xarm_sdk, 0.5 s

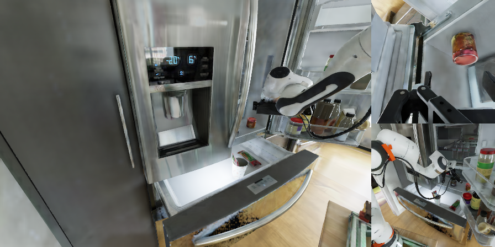R 558 -401 158, 27 -59 -76, 89 45 -3, 70. Camera 257 531 499, 66 -61 -43, -69 -73 -2
arm.set_servo_cartesian([557.6, -401.4, 158.2, -177.5, 40.7, 118.4])
arm.set_gripper_position(679)

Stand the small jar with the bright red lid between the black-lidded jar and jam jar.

arm.set_servo_cartesian([413.9, -411.6, 194.5, -180.0, 46.5, 82.3])
arm.set_gripper_position(681)
